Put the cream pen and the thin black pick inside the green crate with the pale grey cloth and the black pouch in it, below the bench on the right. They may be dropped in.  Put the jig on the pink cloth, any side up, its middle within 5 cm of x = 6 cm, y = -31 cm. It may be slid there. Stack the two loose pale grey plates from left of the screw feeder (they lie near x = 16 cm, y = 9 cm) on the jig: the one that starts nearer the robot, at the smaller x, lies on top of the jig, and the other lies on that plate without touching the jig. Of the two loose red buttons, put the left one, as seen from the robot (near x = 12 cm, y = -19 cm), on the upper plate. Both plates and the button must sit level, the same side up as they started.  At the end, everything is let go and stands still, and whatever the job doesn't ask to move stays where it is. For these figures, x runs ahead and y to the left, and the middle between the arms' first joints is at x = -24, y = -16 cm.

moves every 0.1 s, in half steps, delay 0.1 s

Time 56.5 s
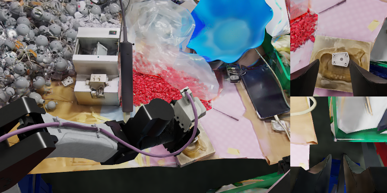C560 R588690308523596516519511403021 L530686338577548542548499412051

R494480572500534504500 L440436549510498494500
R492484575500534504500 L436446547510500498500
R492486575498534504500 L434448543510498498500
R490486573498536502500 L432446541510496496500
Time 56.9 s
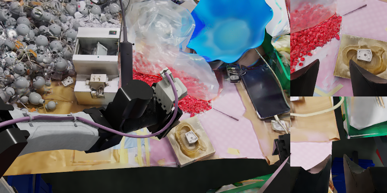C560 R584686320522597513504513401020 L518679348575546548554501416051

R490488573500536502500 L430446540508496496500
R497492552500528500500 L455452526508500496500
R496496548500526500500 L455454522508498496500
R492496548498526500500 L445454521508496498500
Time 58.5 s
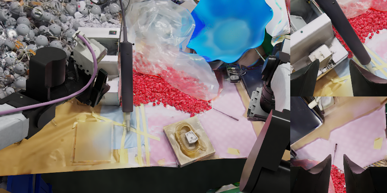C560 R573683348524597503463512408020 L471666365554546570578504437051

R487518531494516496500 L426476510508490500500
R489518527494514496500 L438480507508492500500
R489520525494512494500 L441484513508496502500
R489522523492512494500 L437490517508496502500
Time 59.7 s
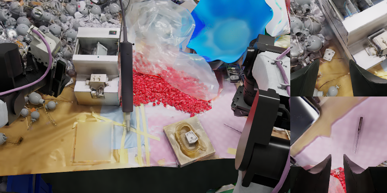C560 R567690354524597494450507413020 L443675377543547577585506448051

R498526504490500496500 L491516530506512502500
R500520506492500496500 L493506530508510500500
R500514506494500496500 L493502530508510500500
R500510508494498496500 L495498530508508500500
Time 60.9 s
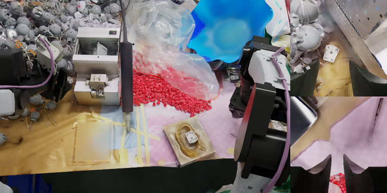C560 R567694354525596489450503413020 L441691381548552570582502443051

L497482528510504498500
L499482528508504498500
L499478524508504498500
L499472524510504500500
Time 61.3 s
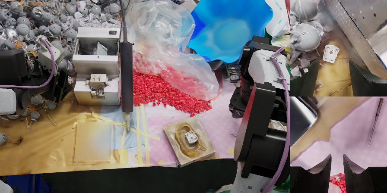C560 R567694354525596489450503413020 L441693381548553570582501443051

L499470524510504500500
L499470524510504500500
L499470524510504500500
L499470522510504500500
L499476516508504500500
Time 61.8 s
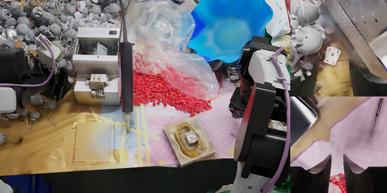C560 R567694354525596489450503413020 L442692382548553570582501443051

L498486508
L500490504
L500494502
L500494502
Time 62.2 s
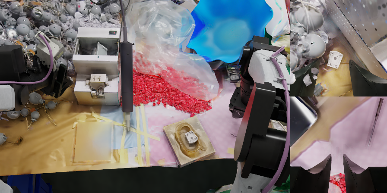C560 R567694354525596489450503413020 L441690384550551571581503441051

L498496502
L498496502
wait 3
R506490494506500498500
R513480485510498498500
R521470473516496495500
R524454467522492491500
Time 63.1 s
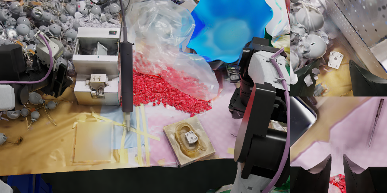C560 R567694353525596490450504413020 L441690384550550571581503441051

R530446458520496491500
R532448450514498493500
R531462444508500494500
R529472444506502494500
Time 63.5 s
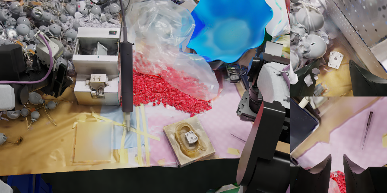C560 R571688348528596500451514414020 L441690384550550571581503441051

R523484447502502496500
R522492451500502496500
R518502455496502498500
R514508459494500500500
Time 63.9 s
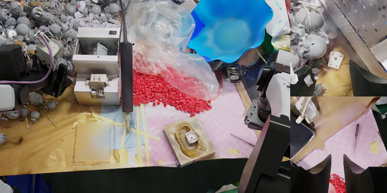C560 R574686342529596499449515415020 L441690384550550571581503441051

R512512463494500500500
R508516466492500500500
R505518470492500500500
R503518474492498500500
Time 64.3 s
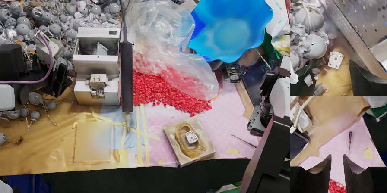C560 R576688338528596496447511416020 L441690384550550571581503441051

R503518476492498500500
R505522476492500502500
R505526476490500502500
R503524476490500502500
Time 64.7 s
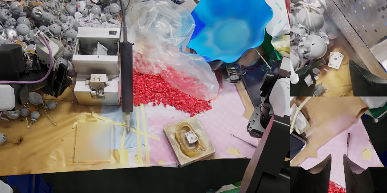C560 R576689338527596495447510415020 L441690384550550571581503441051

R501524476490498502500
R501524478492498502500
R501520478492498502500
R501518478492498500500
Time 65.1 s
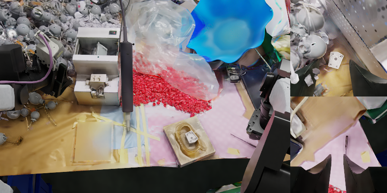C560 R576692337526596492447507415020 L441690384550550571581503441051

R501514480
R503512482
R503512482
R503512482
R503510484
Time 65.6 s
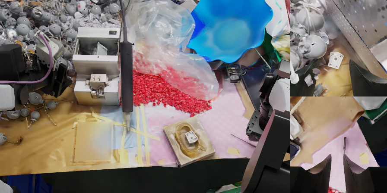C560 R576693336526596490448505415020 L441690384550550571581503441051

R504506490
R502502496
hold
hold
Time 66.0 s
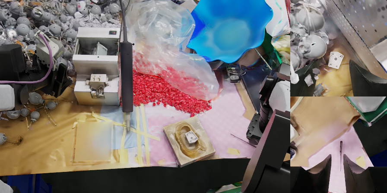C560 R576694334526596489448504415020 L441690384550550571581503441051

hold
R506498498 L502510504498500498495
R510498498502502500500 L502518508496502498495
R508498498 L504526508494504498500
R504496498 L506538506490504498500
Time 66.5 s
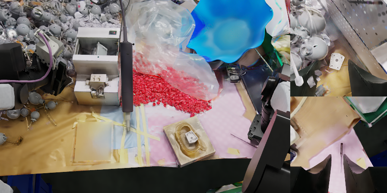C560 R577694334526596489448504415020 L441689385550550571581504441046

R498502498500500502500 L510548500488504497500
R498510498498500504500 L510548498488504497500
R496516496496500504500 L512544497488504499500
R494520496494500504500 L514538499490504498500
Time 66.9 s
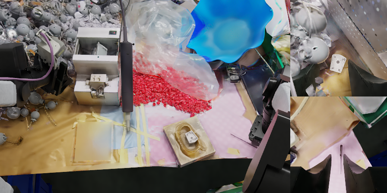C560 R577695333526596488447504415020 L441693386550552569581501441046

R494520496494500504500 L514536499492504498500
R494518496494500504500 L514540495490504498500
R494516496494500504500 L514536493490504498500
R494516496494500504500 L514528495492504498500
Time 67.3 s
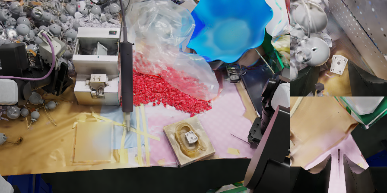C560 R577697332524596485447500415020 L441695387550553568581500441046

R494510498 L512526493494504498500
R496508500 L514528491494504498500
R496504502 L514524491494504498500
R496502502500500502500 L514520491494504498500
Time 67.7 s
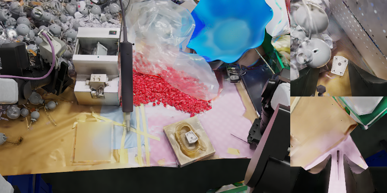C560 R577698332524596484447499415020 L441695388550553568580500441046

R498502504502500502495 L512518491494502498495
R496502502500500502495 L512518493496502498495
R496502500500500502494 L510518494496502498494
R496502500500500502495 L510518492494502498494
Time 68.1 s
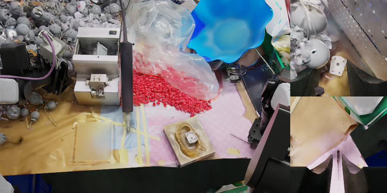C560 R577698332524596484447499415015 L442695388551552568580500440041

R496502500500500502495 L510520492494502498494
R496502502500500502495 L510520492494502498494
R496502502500500502495 L508518492494502500494
R496502502500500502495 L504516494496500500494
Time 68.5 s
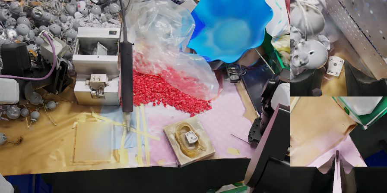C560 R577698332524596484448499415007 L442695388552552568580499440034

R498502504 L502506496498500500494
R498502506 L500506496498500500494
R498502506 L500506496498500500494
R498502506 L500506496498500500494
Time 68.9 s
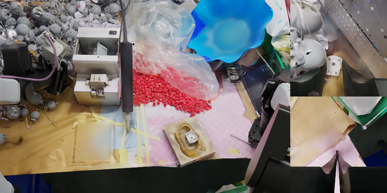C560 R577698331523596483448498415003 L443696387552553567579499439026

R498502506502502500507 L500506496498500500495
R498502506 L500506496498500500495
R498502504 L500504496498500500507
R498502504 L500506496
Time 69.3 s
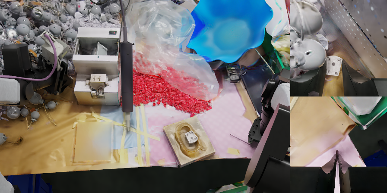C560 R577698331523596483448498415003 L443696387552553567579499439026

R498502504 L500504496
R498502504 L500504496
R498502504 L500504496
R498502504 L500504496
R498502504 L500504496
R498502504 L500504496
R498502504 L500504496
R498502504 L500504498
R498502504 L500504498
R498502504 L500504498
R500472508506500498500 L496484494502500500500
R503444512512500495500 L492464492504500500500
R512420509520496493500 L489442481510498502500
R524396509531492488500 L485422477516496501500
